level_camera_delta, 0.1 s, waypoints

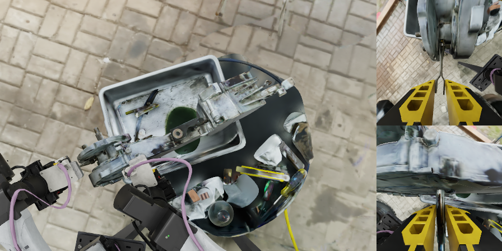R -105 971 10, -25 81 53, 89 -2 45, 16. L -310 930 15, 27 91 31, 48 15 -86, 17. Camera 1193, 0 99 14, 100 0 0

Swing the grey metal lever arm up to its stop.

R500507501497502500484 L509479509509494496496
